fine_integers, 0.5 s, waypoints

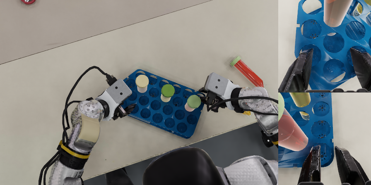R 224 -186 48, 46 56 -69, 73 -68 -6, 20. L 290 13 48, 18 -65 -74, -96 -29 2, 52. Camera 86 55 963, 22 -9 -97, -37 -93 0
22407,-18604,4790,-23874,-10128,-9909,2032,29010,1304,4819,20726,-15245,7921,5217

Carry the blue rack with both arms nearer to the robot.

22348,-19033,5639,-23980,-10107,-10184,2080,28410,1603,5502,20504,-15404,7586,5494
